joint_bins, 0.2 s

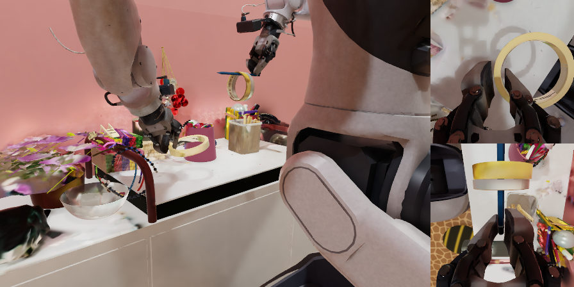R joints -13 -43 9 -102 -7 -36 70, 402 -81 258, 0 46 -89, 100 2 1, 7. L joints 35 -24 13 -97 23 -16 -8, 365 231 84, 30 -59 -75, -76 -63 18, 13. Camera -312 627 279, 76 -60 -24, -61 -79 1

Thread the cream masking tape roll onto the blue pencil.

128 128 128 128 128 128 128 0 127 136 124 132 116 102 144 0
